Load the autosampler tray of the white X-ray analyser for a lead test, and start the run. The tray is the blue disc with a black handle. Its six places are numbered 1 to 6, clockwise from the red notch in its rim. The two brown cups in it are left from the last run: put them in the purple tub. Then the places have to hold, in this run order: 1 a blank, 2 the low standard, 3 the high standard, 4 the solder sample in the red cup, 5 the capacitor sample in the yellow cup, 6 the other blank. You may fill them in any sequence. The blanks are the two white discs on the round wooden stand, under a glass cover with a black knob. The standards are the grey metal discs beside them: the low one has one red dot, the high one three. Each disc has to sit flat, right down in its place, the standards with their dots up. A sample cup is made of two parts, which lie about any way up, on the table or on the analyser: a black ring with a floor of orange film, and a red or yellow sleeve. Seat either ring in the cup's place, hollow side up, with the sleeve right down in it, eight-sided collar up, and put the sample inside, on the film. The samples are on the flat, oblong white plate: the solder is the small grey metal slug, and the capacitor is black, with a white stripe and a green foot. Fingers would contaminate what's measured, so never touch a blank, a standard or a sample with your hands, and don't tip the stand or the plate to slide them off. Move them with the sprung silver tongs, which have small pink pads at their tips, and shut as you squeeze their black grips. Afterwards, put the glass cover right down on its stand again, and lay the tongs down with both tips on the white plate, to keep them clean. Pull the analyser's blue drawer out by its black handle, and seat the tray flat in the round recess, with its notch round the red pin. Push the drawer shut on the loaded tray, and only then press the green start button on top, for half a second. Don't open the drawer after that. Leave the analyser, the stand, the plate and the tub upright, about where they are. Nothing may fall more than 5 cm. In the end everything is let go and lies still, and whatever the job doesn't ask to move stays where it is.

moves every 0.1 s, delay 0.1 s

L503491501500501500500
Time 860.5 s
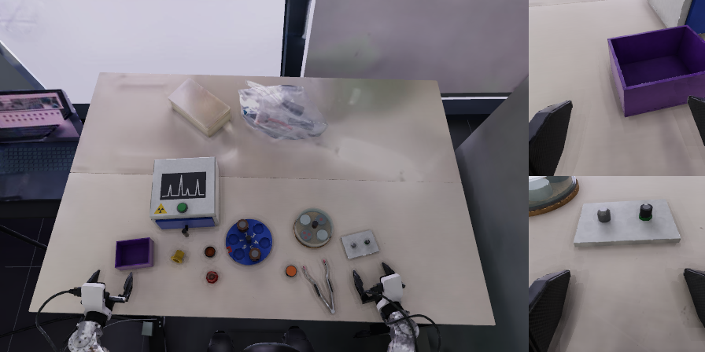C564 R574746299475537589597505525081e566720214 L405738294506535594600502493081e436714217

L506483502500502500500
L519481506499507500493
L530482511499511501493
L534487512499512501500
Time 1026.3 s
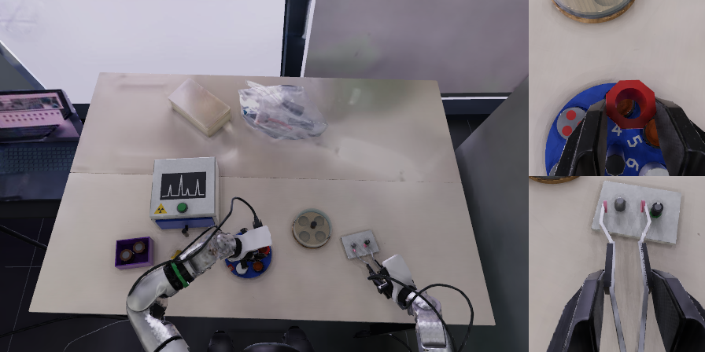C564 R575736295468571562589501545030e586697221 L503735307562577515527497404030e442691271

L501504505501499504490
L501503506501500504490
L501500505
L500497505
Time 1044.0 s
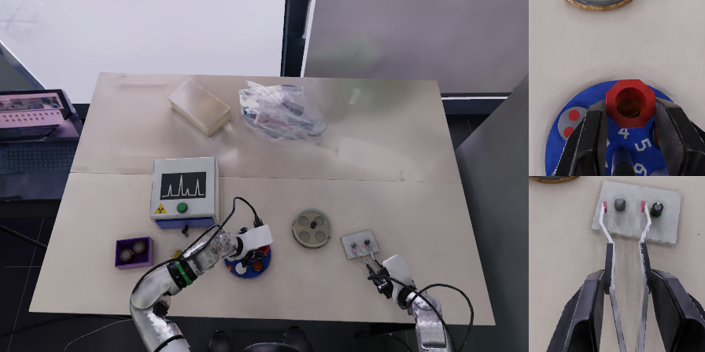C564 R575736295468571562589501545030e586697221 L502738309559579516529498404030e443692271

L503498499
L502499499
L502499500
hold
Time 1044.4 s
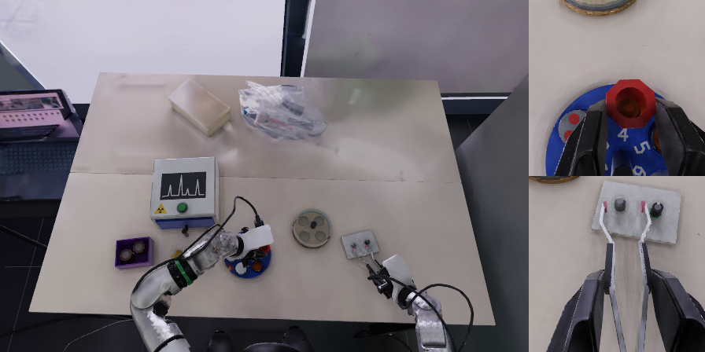C564 R575736295468571562589501545030e586697221 L503737309560578516528498404030e444692272

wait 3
L500503500
L500506500
L500509501
L500511502
L499508502
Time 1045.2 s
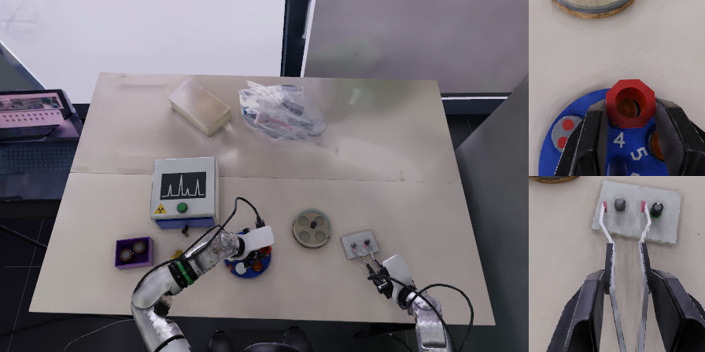C564 R575736295468571562589501545030e586697221 L504739308561578515527496404030e444693272

L497505502
L496504501
L496505501501499499490
L495505501502499497490
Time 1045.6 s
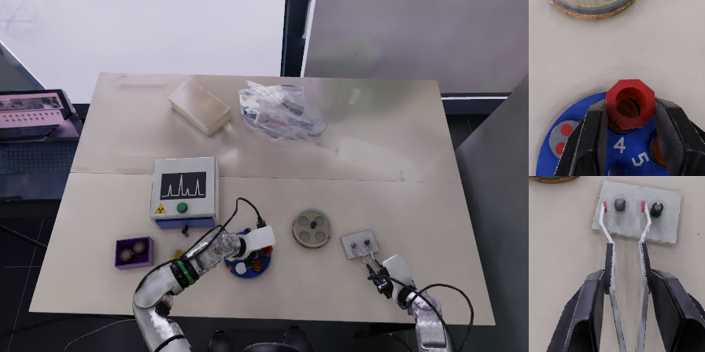C564 R575736295468571562589501545030e586697221 L505739308562577515527496404030e444694271

L494505501503499493490
L494505500503499491490
L493505500504499488490
L493506499505499487490
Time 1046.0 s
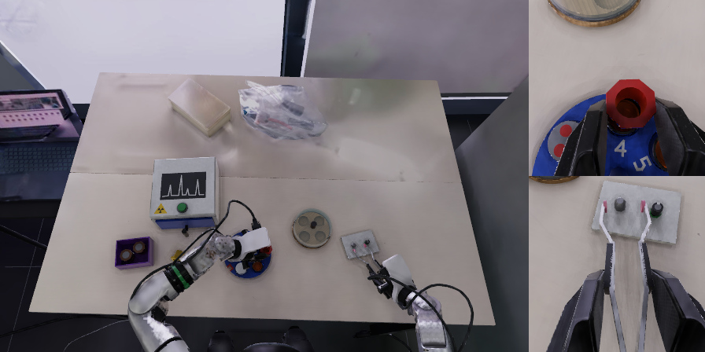C564 R575736295468571562589501545030e586697221 L504740308570569517527496404030e441696268

L495505500503499492490
L495505500
L495506500
L495506499
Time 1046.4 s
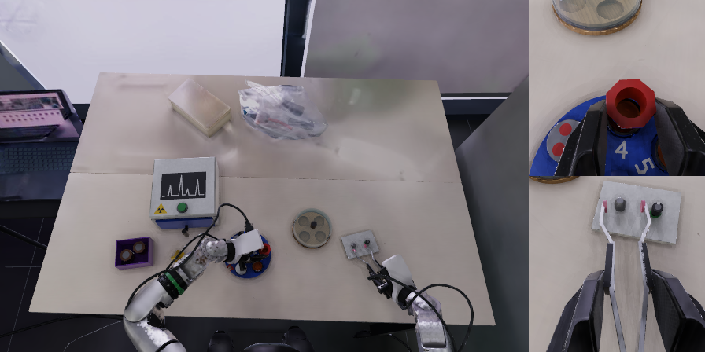C564 R575736295468571562589501545030e586697221 L504740308577560519527497404030e439699265

L495506499
L495506499
L496506499
L496506499
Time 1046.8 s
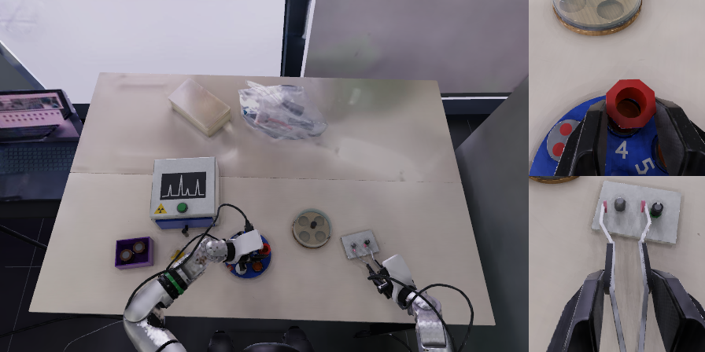C564 R575736295468571562589501545030e586697221 L504740308578560520527497404030e439699265

L496504499499499504490
L496503499498499506490
L497499499496499510490
L498497498495500513490
L500493497494500514490
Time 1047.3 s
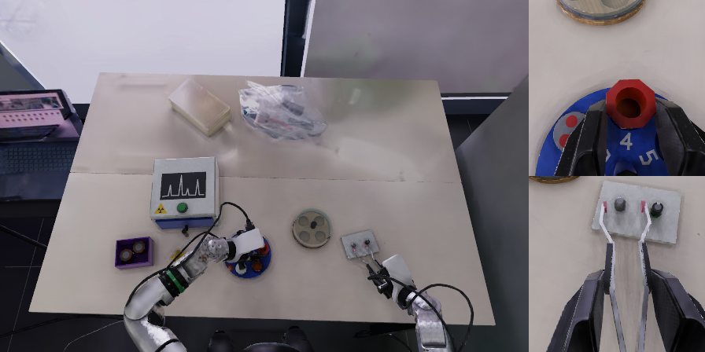C564 R575736295468571562589501545030e586697221 L502740309571568520528498404030e440697266

L503490497494500514490
L503494496495500509490
L502498496497501504490
L502499497
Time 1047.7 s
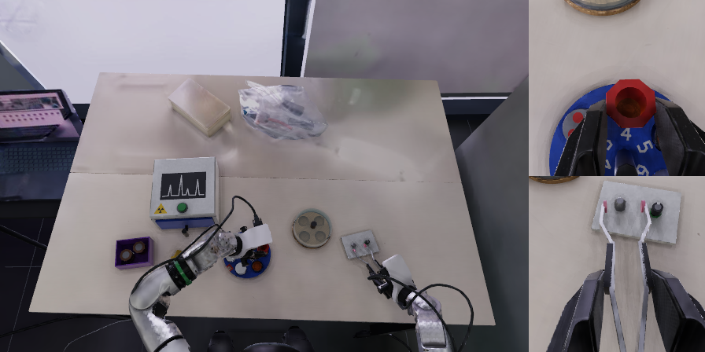C564 R575736295468571562589501545030e586697221 L502738309560578517529498404030e443692271

L504497498
L505496499
L505496499
L504497499
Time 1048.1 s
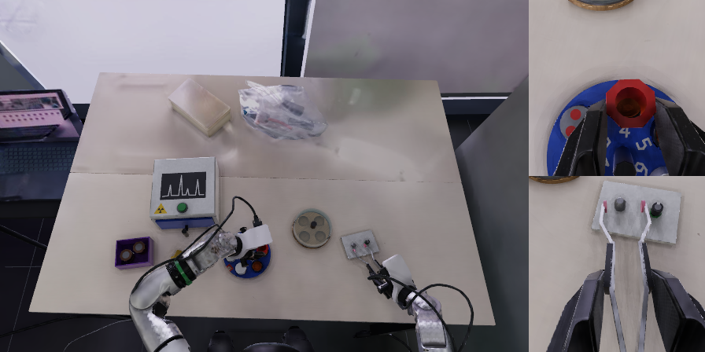C564 R575736295468571562589501545030e586697221 L502738309559579516529498404030e443692271

L503498499
L502499499
hold
hold
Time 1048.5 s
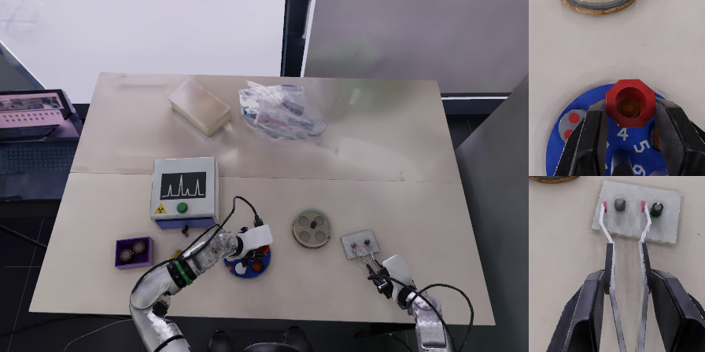C564 R575736295468571562589501545030e586697221 L503737308560579516528497404030e443692271

hold
hold
L501504501
L503507501500499499490
L502506502
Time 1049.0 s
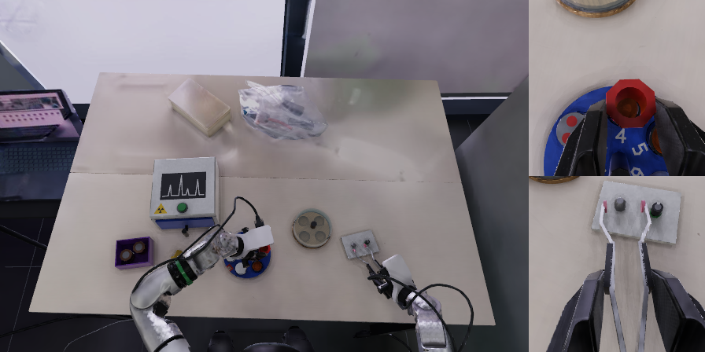C564 R575736295468571562589501545030e586697221 L503738308561578515527497404030e444692271

L500507503
L501507503
L500507503
L498505503
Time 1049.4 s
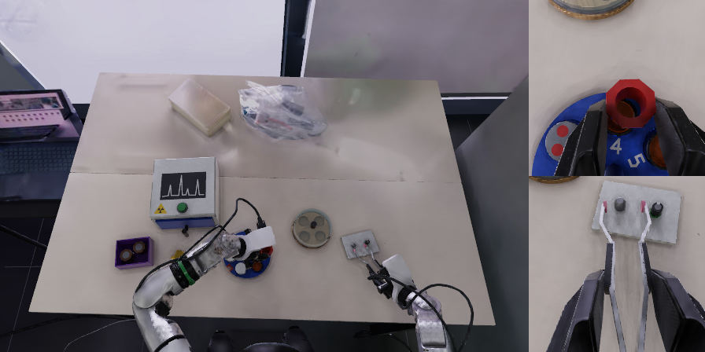C564 R575736295468571562589501545030e586697221 L505739308562577514528495404030e444693272

L496504503
L495504502501499500490
L495505502502499497490
L494505501503499493490
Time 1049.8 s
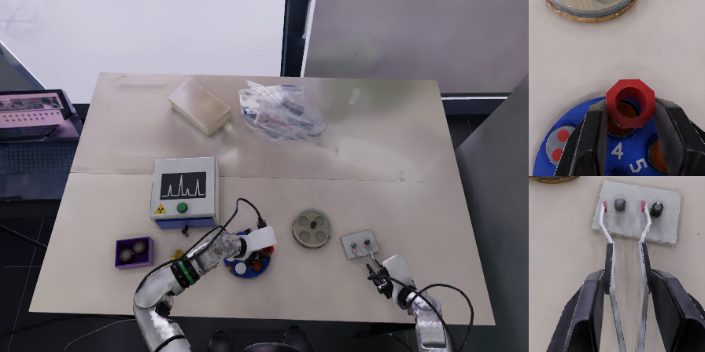C564 R575736295468571562589501545030e586697221 L506739308564576515527496404030e444694271

L493505501504499491490
L493505500504499489490
L493506500504499488490
L493506500503499492490
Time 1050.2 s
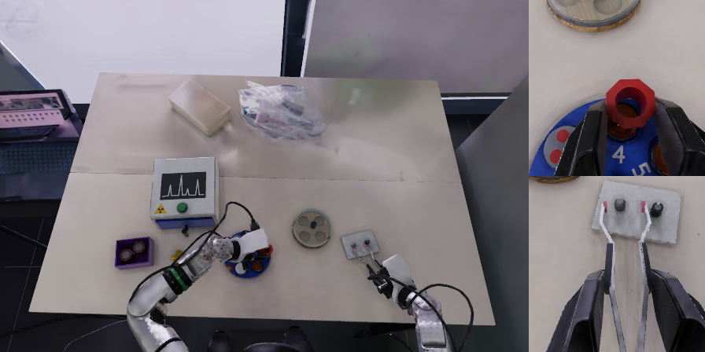C564 R575736295468571562589501545030e586697221 L505740308574565518527497404030e441697267

L494505500
L494506500
L494506500499498502490
L494506500499498502490
